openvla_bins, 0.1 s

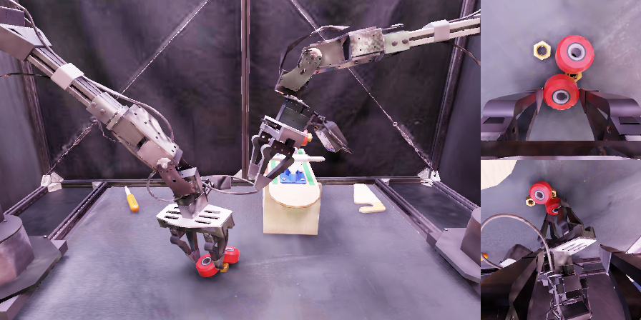R 30 32 544, -39 90 18, 11 24 -96, 57. L -63 193 594, 27 87 42, 85 0 -53, 43. Camera 409, 0 -94 -34

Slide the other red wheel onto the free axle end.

128 128 128 128 128 128 254 128 124 127 128 128 128 0
